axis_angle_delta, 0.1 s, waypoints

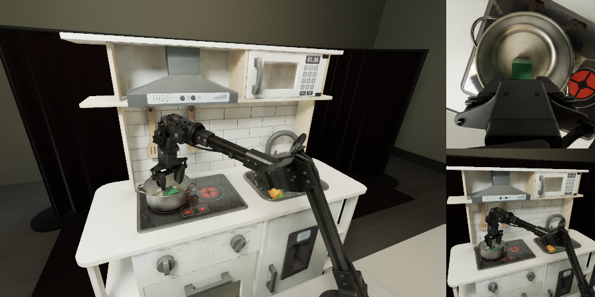R 363 219 75, 12 4 -99, 36 -93 0, 37. Camera -104 289 354, 84 -39 -38, -41 -91 3

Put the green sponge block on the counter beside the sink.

position: 0.4 0.2 -2.8; rotation: 0.88 0.00 -0.48 0.1; gripper: 3.8
